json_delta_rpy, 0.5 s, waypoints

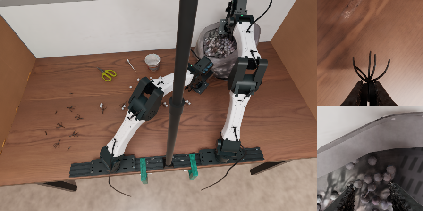R 591 -361 262, 72 -15 -68, -20 -98 0, 32. L 357 -205 89, 32 -35 -88, -78 -63 -3, 1. Camera -199 43 879, 51 -3 -86, -8 -100 -2

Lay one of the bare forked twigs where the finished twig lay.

{"right": {"position": {"x": -0.7, "y": 0.2, "z": -0.3}, "rotation": {"roll": -0.2, "pitch": 0.1, "yaw": -0.3}}, "left": {"position": {"x": -9.7, "y": -19.4, "z": -55.7}, "rotation": {"roll": 1.7, "pitch": 3.1, "yaw": -3.2}, "grip": 0.01}}
